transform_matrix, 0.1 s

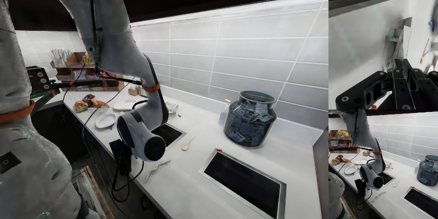R 298 190 35, 13 79 -61, 10 60 80, 8. Camera 97 -288 515, 59 64 -49, 72 -69 -2
matrix: -0.987 0.101 0.128 0.298 0.163 0.598 0.785 0.190 0.003 0.795 -0.606 0.035; gripper: 0.008

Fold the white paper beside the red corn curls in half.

matrix: -0.987 0.099 0.128 0.298 0.162 0.603 0.781 0.188 0.000 0.792 -0.611 0.036; gripper: 0.000
